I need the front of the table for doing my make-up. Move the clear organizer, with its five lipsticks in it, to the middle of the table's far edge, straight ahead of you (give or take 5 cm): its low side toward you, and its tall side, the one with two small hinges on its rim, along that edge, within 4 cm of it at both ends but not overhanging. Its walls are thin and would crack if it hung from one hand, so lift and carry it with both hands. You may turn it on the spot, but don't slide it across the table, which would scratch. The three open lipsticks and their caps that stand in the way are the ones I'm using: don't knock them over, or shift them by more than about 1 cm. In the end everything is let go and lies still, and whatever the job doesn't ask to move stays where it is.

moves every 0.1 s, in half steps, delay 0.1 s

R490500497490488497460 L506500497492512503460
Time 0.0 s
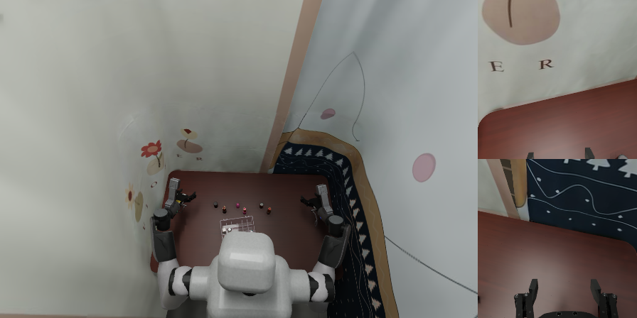C558 R592808384481559579598502522070e583797263 L431808390525560576596497471071e425795266

R479500494481476494460 L512500495484524505460
R480494496481472488468 L512498497481528512468
R478496496479470486487 L512500497481528514486
R477496494481470484500 L514498497483528513495
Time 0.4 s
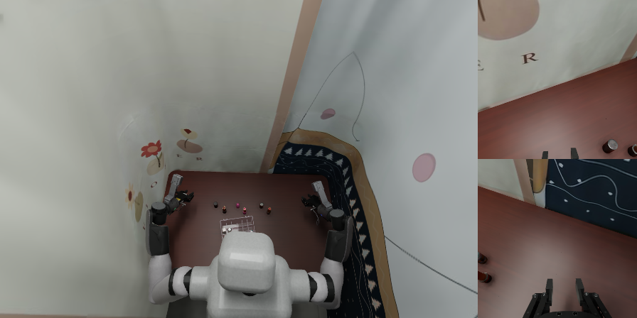C558 R586808382471571564592502540026e596792267 L434808389535570562588497454027e413789272

R477496494482470481500 L514500495483526515500
R475498490484470479500 L515500493485526517500
R475496490488470479500 L515500493485528517500
R473496490490470479500e567430532 L513500491488528519500
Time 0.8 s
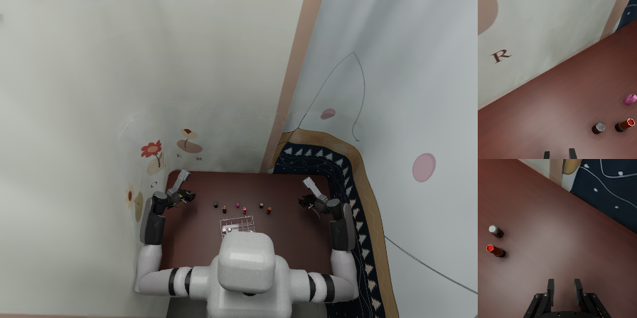C558 R581808380468581549582498557026e609783273 L437808387537579548579499439026e402780279

R473496490490470479500e565424537 L513498491490528521500
R479498486492470475500 L517498489490528521500e455430540
R473496488494468476500 L515498491492528521500e459428540
R467494489496466478500 L509500489494528523500
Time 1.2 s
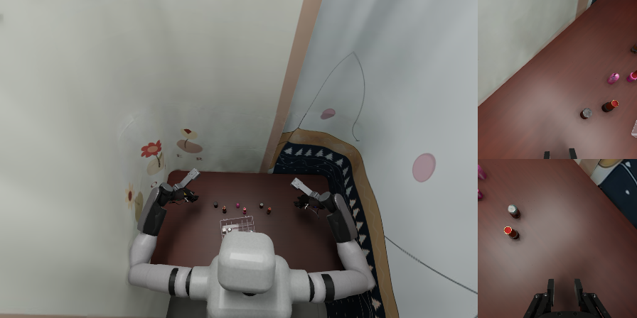C558 R574809376472589535564491577026e619769281 L441808385533588533563505422026e393767288

R467492489500468478500e525444536 L515500487494528523500
R467494487502468480500e523444532 L517498487498528522500
R471494486502466480500 L519496486500528520500e486450529
R467494485502466482500 L521498484500528520500e488450529
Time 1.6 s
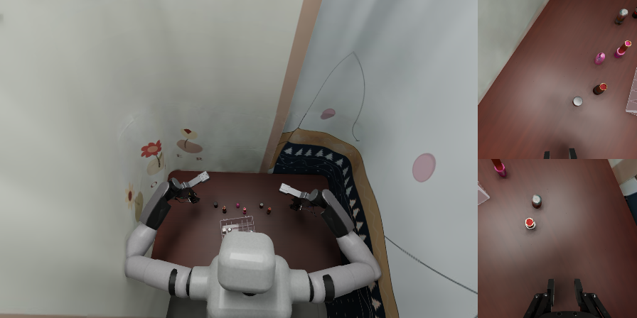C558 R567808373477593528542483589026e623760287 L445808381526594524545510411026e390758295

R463494485504466482500 L515498487502530522500
R463496485507466483500e504468528 L521498484502530518500
R459496485507464485500e504464528 L521500482502530518500
R467496485507464483500 L522500480504532518500e498468520
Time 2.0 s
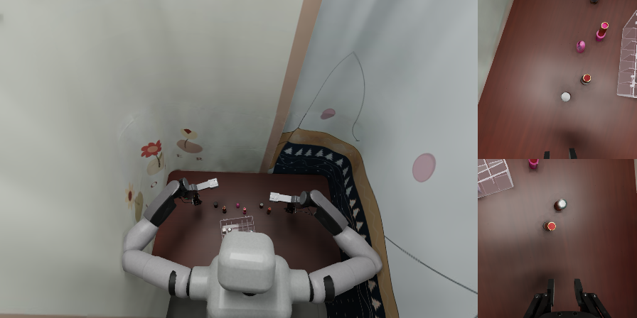C558 R559808369482595526516477596026e623756293 L448808378516597521523517404026e389751300

R465496485507464485500 L526500480503532516500e496466518
R460498483507464489500 L517498483506530518500
R460498483507464489500e498476522 L520500480505532516500
R462500483505464490500e500470526 L524502478505532514500
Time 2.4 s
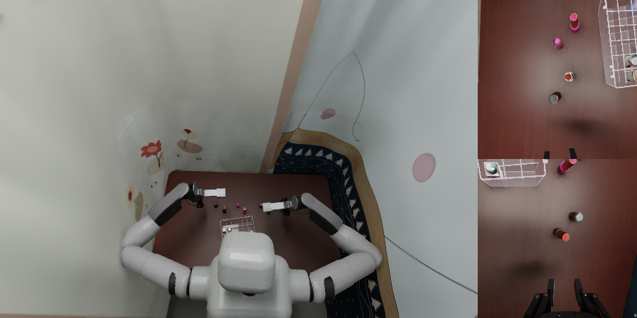C558 R551809365484595526488472595026e623753297 L452808375509597521499522402026e389747303

R467496487507464489500 L524504478505532514500e499474510
R465498487507464489500 L524504476505534512500e497470510
R462502481505462492500 L516500479505532514500
R462502483505462492500e494476525 L516502479505532512500
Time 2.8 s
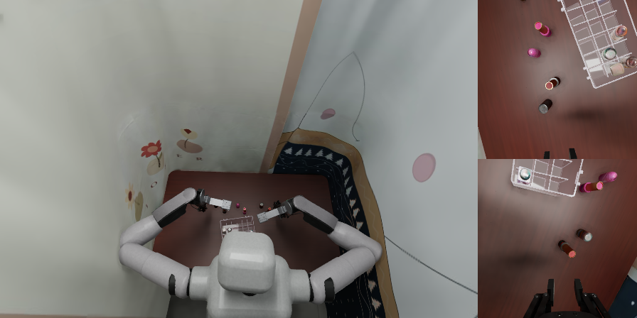C558 R544809362484595525461470587026e622749302 L456809370505597524474524407026e389743304

R466502483503464492500e494470529 L522504476505534510500
R469498487505462492500 L520506476503534510500e499478508
R467500487505462492500 L520506474503532510500e499474510
R467502485503464490500 L516502479505532510500
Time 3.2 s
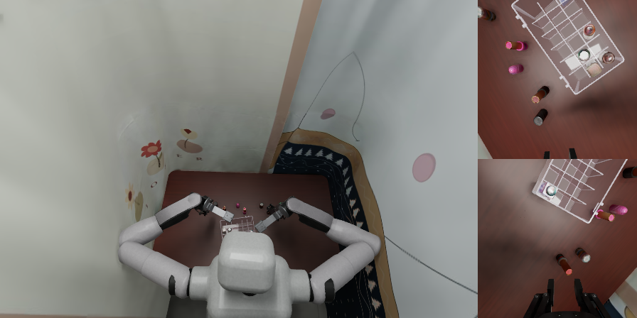C558 R537810358483596523437471572026e620746306 L461810366505597525450524417026e389741305

R465502485503464492500e483472536 L518504476503534510500
R467504487503462492500e483464538 L516506477501534510500
R473502492503462488500 L520508474501534510500
R471502492503464488500 L520508476501534510500e505478516
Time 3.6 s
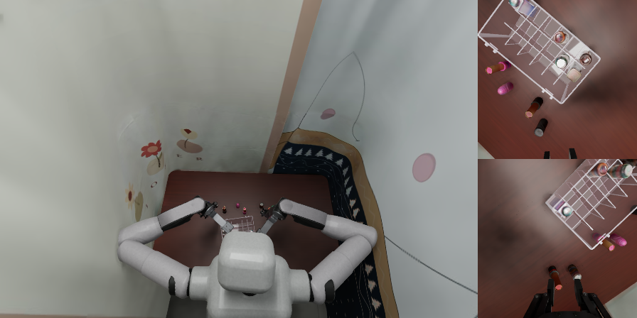C558 R531811355484597520420475555026e617743312 L464810362504596526432522430026e389739307

R471504490503464490500 L520508474499534510500e506472520
R471504490503464490500e471466539 L516504481501532512500
R473506490503464488500e467456541 L516506479501534510500
R475502494505464486500 L518508474499534510500
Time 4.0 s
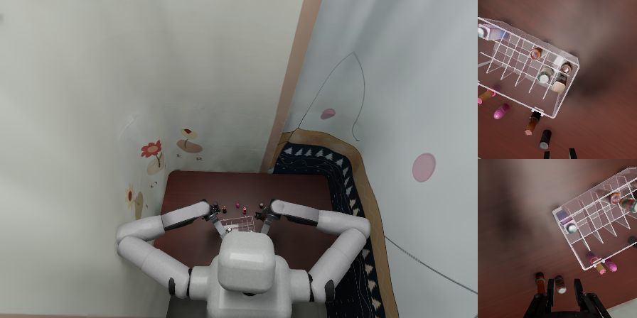C558 R525812352487598518406482528026e610739319 L468812357503597526414516452026e391736311

R475504494505466486500 L516508477499532512500e514480525
R484502497503480492500 L511506485499520508500e512472523
R486502497503482492500e474458524 L507502489499516508500
R488504497503478490500e468446527 L507504489499520508500
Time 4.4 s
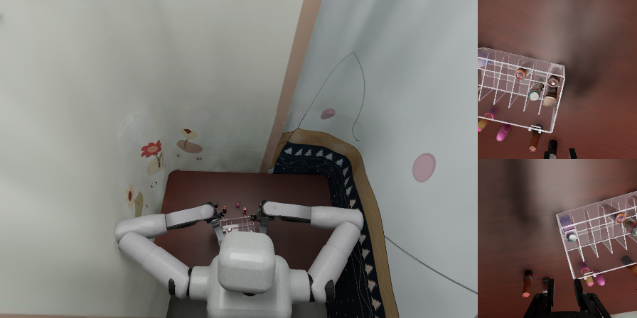C558 R521814350491598517401489510026e604735325 L470813354501597524406509467026e393733314

R490500501505478490500 L509506487499520508500
R494500501503488494500 L505504492501510506500e511472517
R492502499503490494500e475464514 L505504492501510506500e514464521
R490504499503486494500e469454517 L501502494501514508500
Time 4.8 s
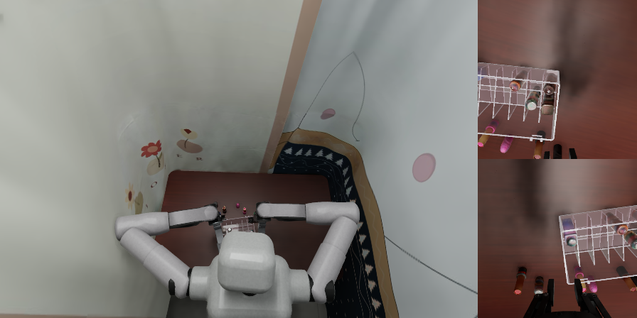C558 R519814350494598518400494498026e599728329 L472814352499597524403505476026e395730318

R492500503505484492500 L505504490499516508500
R492502501503484492500 L507504489499516508500
R494502499503488494500e471462511 L505504492501512506500e518466519
Re480464506 L500502496e511466511
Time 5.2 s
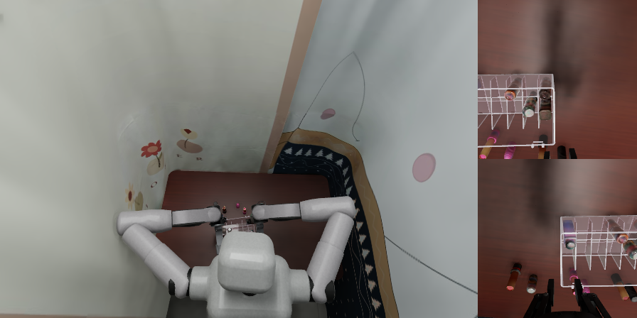C558 R517815349496598520401498488026e595723331 L473815350497597524401501486026e397728320

R503496506 L496498500
hold
hold
hold
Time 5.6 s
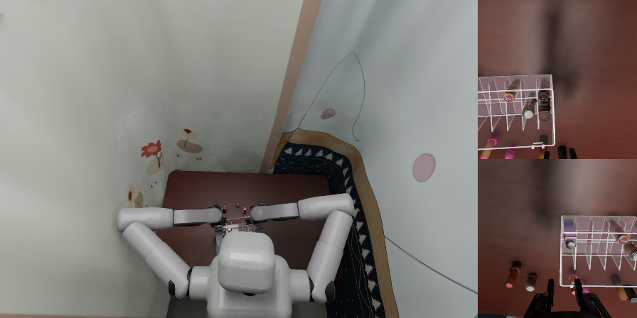C558 R517815350497598521401500487026e592720332 L473815350497597524401500487026e399725322

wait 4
R502520502 L504520506
R504542506 L509538511
R504534500 L504530506
R502530498e484494505 L500526502e517484515
R500532500e483492508 L500530504e519480516
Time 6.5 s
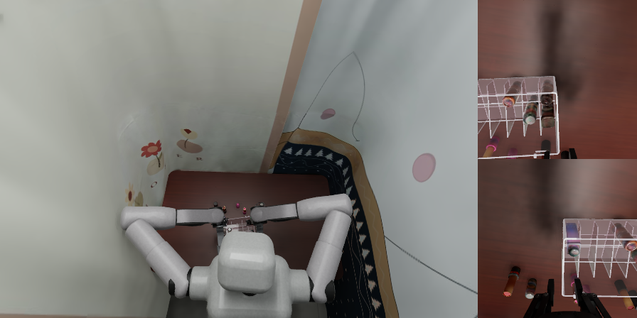C558 R517821350496598521401499487026e591721333 L475821351498597524401501487026e402725324

R506526501 L495524506
R502522502 L496520504
R500522500 L498520502
R500520498 L498518500e513490509
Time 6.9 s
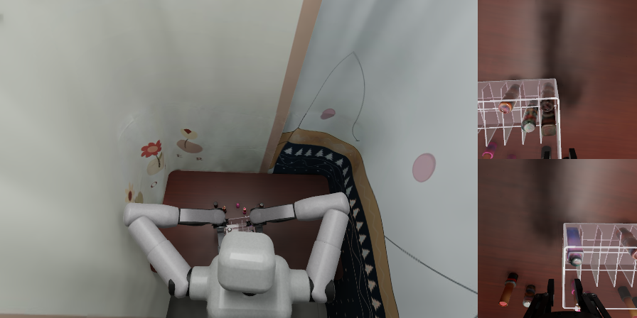C558 R517826351497598521401500487026e589721334 L475825352497597524401500487026e404724327

R500516498 L498516500e513486511
R500514498e492498503 L496510504
R500514498e492496503 L498512502
R502512500 L500512502
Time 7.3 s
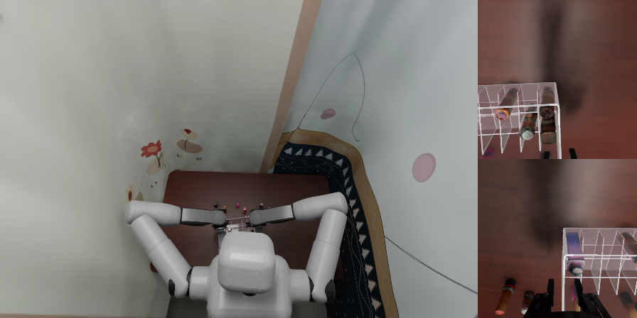C558 R517829350497598521401500487026e588722335 L475827352497597524401500487026e406723328

R502510502 L498512500
R500506500500498500474 L498506500500498500474
R500504500498498500474 L498504500500498500474
R500502500500500500487 L498502500500500500486
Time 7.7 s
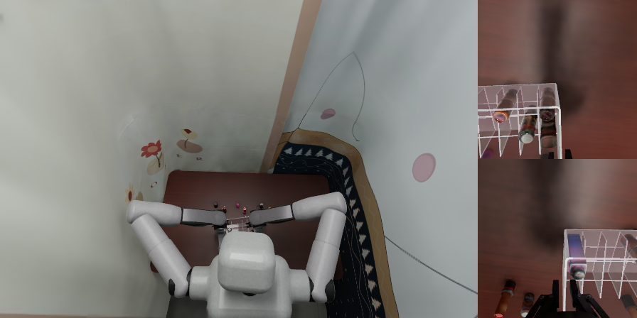C558 R518830351497598520401500486002e587722335 L474829352496597524401500487002e406724329

hold
hold
hold
hold
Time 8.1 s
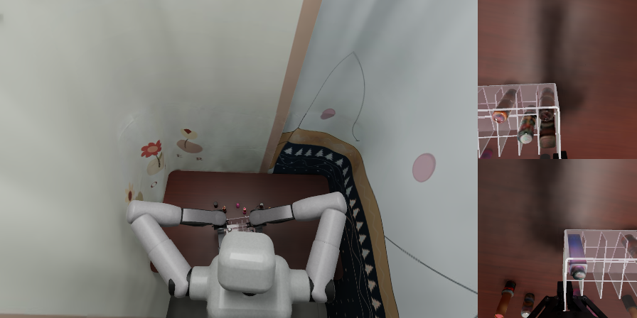C558 R518830351497598521401500487002e588721334 L474829352497597524401500487002e406722328

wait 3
R498470500 L500470500
R498440500 L500440502
R501410510 L503410512
R501400514 L503400516
R499436514 L503434516e495460486
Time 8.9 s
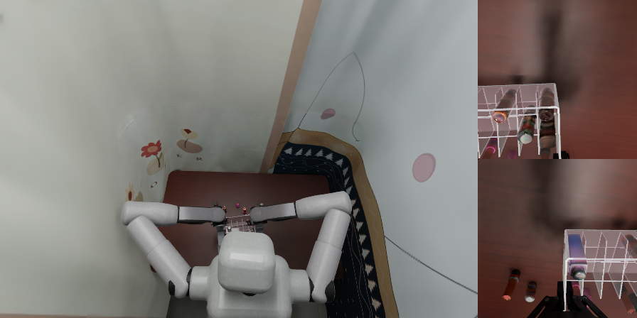C558 R518816350498598519401500487002e590716333 L474814351497597523401500487002e404718326

R499476510 L503476512e502476496
R500496500 L502496502
hold
hold
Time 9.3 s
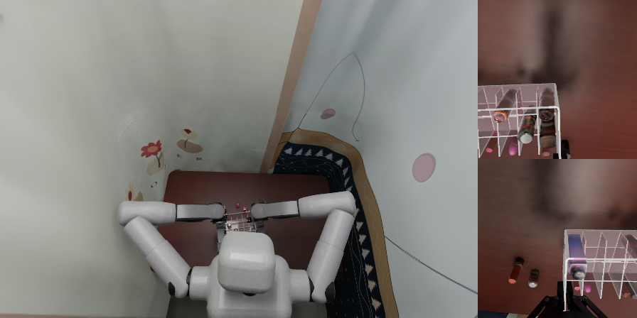C558 R518813351497598521401500487002e592713331 L475811353497597524401500487002e404714325

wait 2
R504486524 L506486528500502500499
R508474549500504500499 L511476555500504500499
R509474555502506500499 L511472561
R511486555500506500499 L513484561502502500499e527474516
R513496561e494486501 L516494569500504500499e536476521
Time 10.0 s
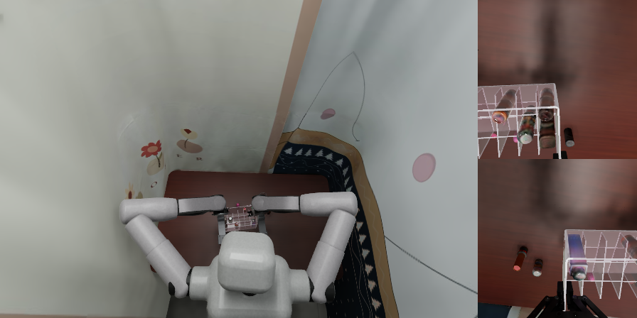C558 R520809360498598520401501489002e592711331 L477808362497597523401500489002e407712327

R514498567502506502499e490488501 L515496577502506500499
R514498567502506500499 L516498575
R514500567 L516500573500504500499
R514502565500506500499 L514500573
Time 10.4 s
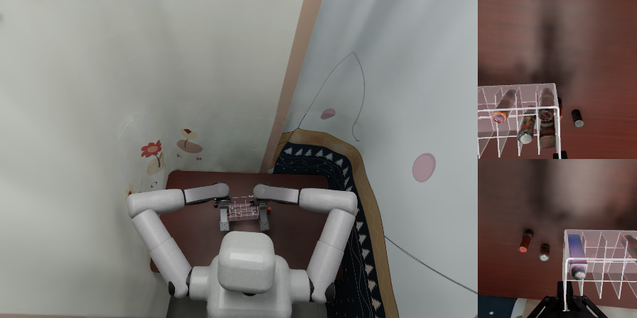C558 R523809374498598520400500492002e590711331 L480808378498597524400500493003e414710331

R514502565500506500499 L516500573500504500499
R514502565500506500499 L516500573500504500499
R516502565502506500499 L516500573502504498498
R516502567502506500499 L516500573502504498498
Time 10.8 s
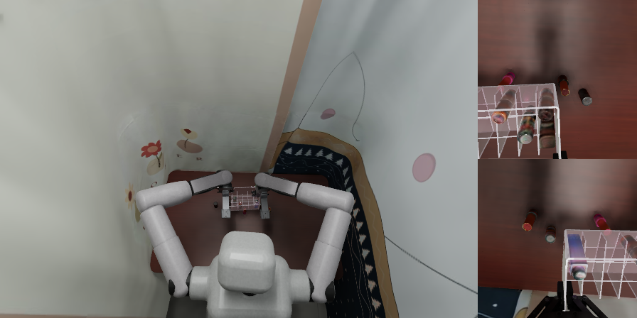C558 R526808387499598520400500495002e587712333 L483808392499597524400500497003e422711336

R516502567500506500499 L516498573500504500499
R516502567500506500499 L516498573
R516504565500506500499 L516500573500504500499
R514504565502506498499e473532514 L516502573
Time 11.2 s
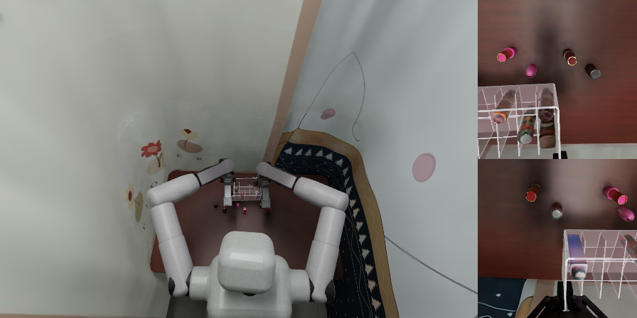C558 R529808400499598520400499499002e582716336 L486808407500597524400500500003e431715340

R514504565502506498499e469536515 L516502573500504500499
R513520561 L514514569
R513530559500506500499 L514526567502502500498
R513536553498506500499 L513532561500502500498
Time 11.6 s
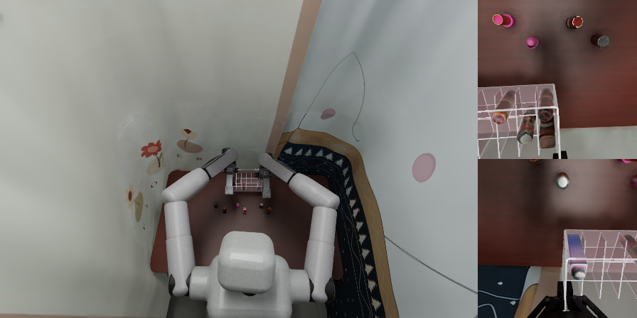C558 R531811413500598521400500502002e575723338 L489810421501597524400500504003e444722344

R509548539 L510546545
R506558526500504498499 L507554532500500500498e560566499
R503556514 L502554518
R505542512 L505542512
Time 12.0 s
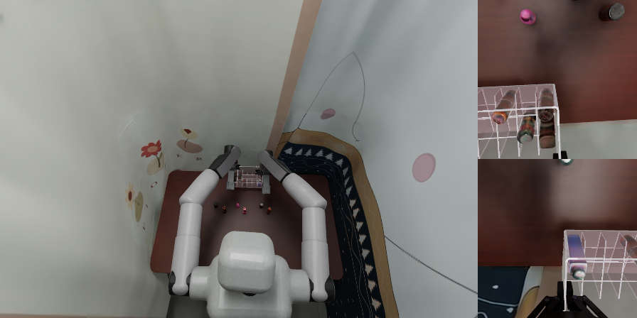C558 R533820420500598521400500504002e567730340 L491819429501597524400500505003e457733344

R504534506 L503532508
R500532502 L500530502
R500528500 L498526500
R500524498 L498522500
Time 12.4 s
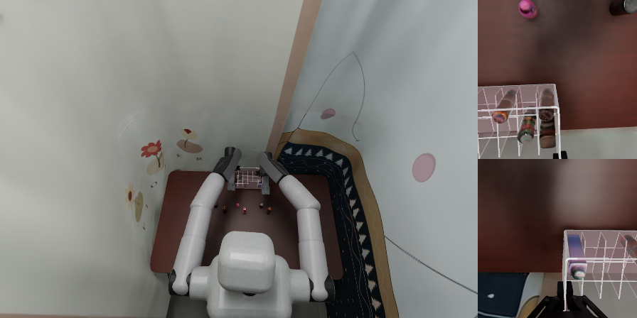C558 R533826421501598521400500504002e563735340 L491825430501597524400500505002e465740343

R500518500 L498516500
R500516500 L498514500
R500516500e498518498 L498514502
R502516498 L500516502
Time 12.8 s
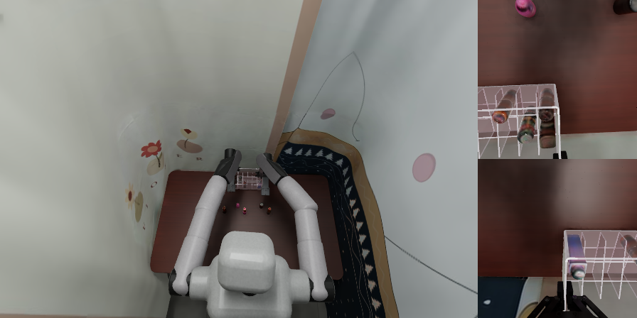C558 R533828422501598521400501504002e561737340 L491827430502597525400501504002e469743341

R498518496 L498516500
R500512500 L498510502
R498506500 L498504502
R500504498 L498504502
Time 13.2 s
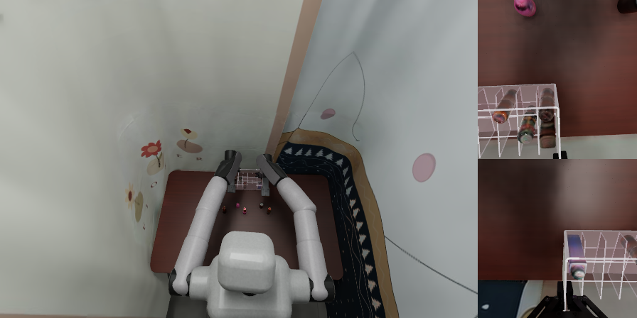C558 R533830422501598521400500505002e561739339 L491829430502597526400500505002e469744341

L498504502
L498504502
L498504502
L498504502
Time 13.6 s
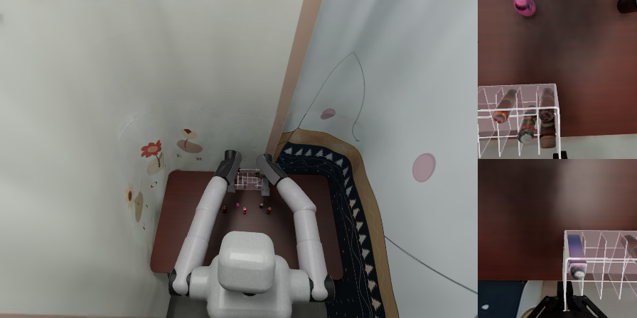C558 R533830422501598521400500505002e561739339 L491829430502597526400500504002e469744341

L498504502
hold
R500502498500500500524 L498502498500500500524
R500502498500500500524 L498502498500500500524
R502500502500502500518 L498500500500500500518
R502498504
R500500500
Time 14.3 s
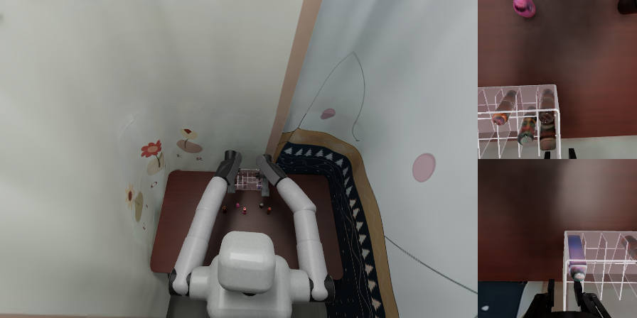C558 R533830422501598521400500505025e561740339 L491829430501597525400500505025e469744341

hold
hold
R500466498 L499466494500500496500
R499434494 L501434488499502492500
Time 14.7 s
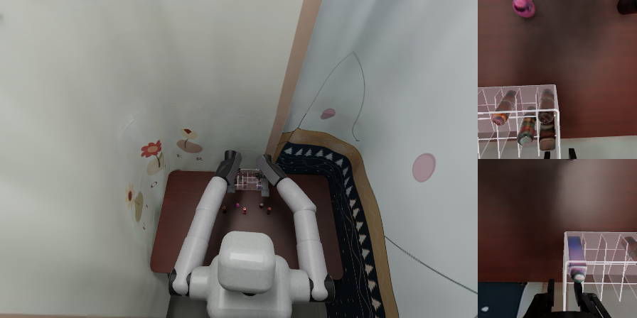C558 R533829420502598520400501505025e564737339 L491828429502597523400501505025e468743341

R504408480 L492408477505502488500e316384528
R511402461 L486404457511502485500e259366521
R508438475 L472428456511504491500e257374521
R502476496 L477432448507502487500e288398508
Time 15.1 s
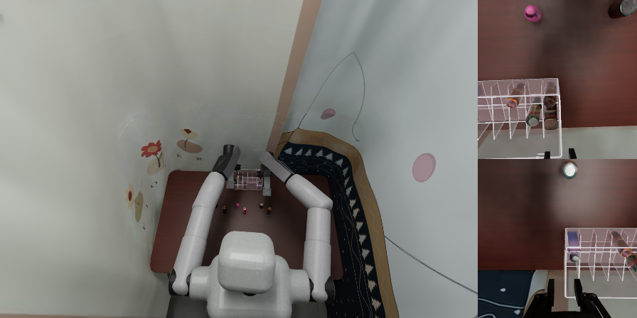C558 R534813415501598521400500505025e574728339 L488820429503597522400502505025e460735343

L510430453507502485500e353432494
L524442472507504487500e423462493
L517476490501502494500
L504496500
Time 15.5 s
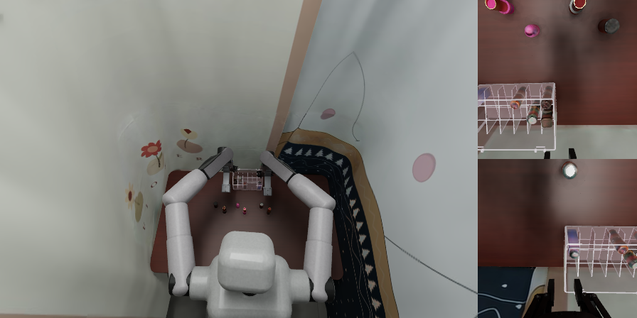C558 R534813415501598520400500505025e576727339 L488812423509596525401508506025e440726344

L504496502
L504498502
L504498502
hold
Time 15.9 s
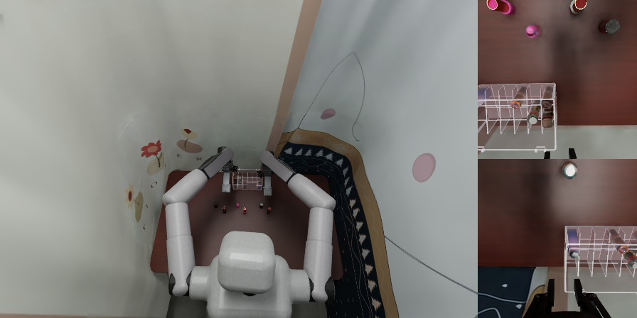C558 R534813415501598521400500505025e576727339 L489812423509596525401508506025e440725344

hold
hold
hold
hold
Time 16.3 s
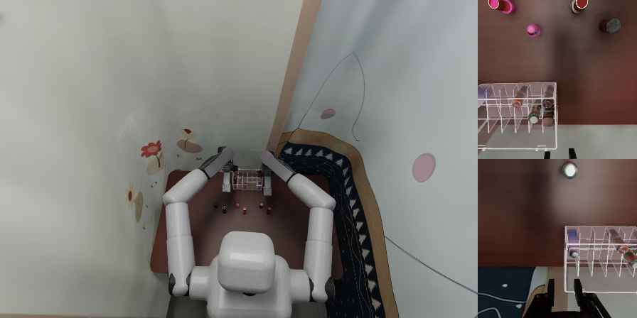C558 R534813415501598521400500505025e576726339 L489812423509596525401508506025e440725344

hold
hold
hold
hold
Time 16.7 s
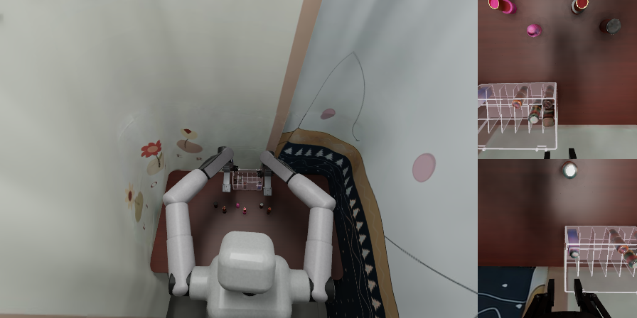C558 R534813415501598521400500505025e576726339 L489812423509596525401508506025e440726344

hold
hold
hold
hold
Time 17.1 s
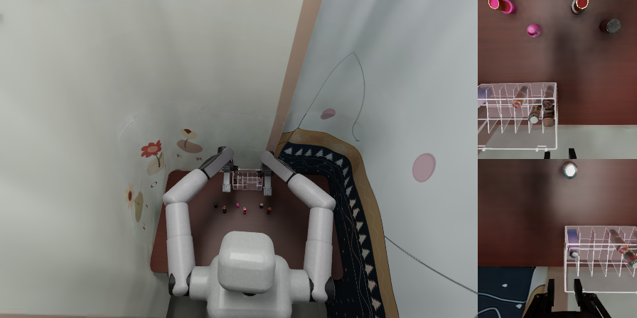C558 R534813415501598521400500505025e576726339 L489812423509596525401508506025e440726344

done
